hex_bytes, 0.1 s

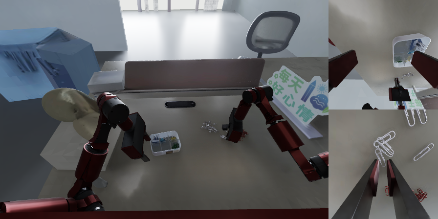R 342 705 491, -1 100 0, 32 0 95, 13. L -80 590 355, 34 94 0, -1 0 100, 92. Base. Head 0 45. Camera 717, -1 71 71, 100 1 0

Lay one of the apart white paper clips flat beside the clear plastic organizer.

800800800800800800F5A80080080080080080002E800800800800800
